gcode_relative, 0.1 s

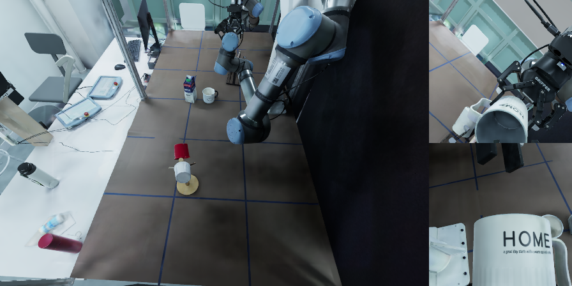R 290 -171 409, 1 47 -88, 98 -20 -9, 78. L 310 -45 472, -8 -93 -36, -69 -21 69, 35. Camera 377 1132 1020, 2 -57 -82, -100 -4 1

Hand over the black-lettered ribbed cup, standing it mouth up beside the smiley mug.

T1 G91 G1 X-0.3 Y2.6 Z3.7 A1.0 B-1.1 C0.5 S37.6
T2 G91 G1 X-4.9 Y-1.2 Z3.7 A-1.0 B0.6 C0.8 S34.9
